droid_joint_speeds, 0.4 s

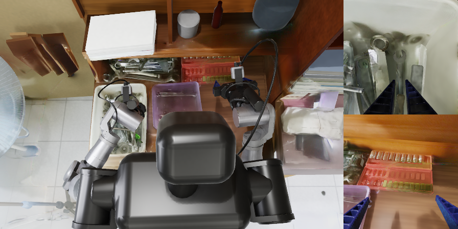R joints -10 -7 -6 -138 -13 86 -92, 438 -223 194, 80 11 -60, 13 -99 0, 103. L joints -16 28 -23 -114 12 86 49, 391 190 27, 47 1 -88, 8 -100 3, 19. Camera -40 15 1210, 32 0 -95, -4 -100 -1

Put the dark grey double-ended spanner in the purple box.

[0.00, 0.00, 0.00, 0.00, 0.00, 0.00, 0.00, 0.00, 0.01, 0.00, -0.02, 0.06, 0.00, -0.09, 0.03, 0.81]
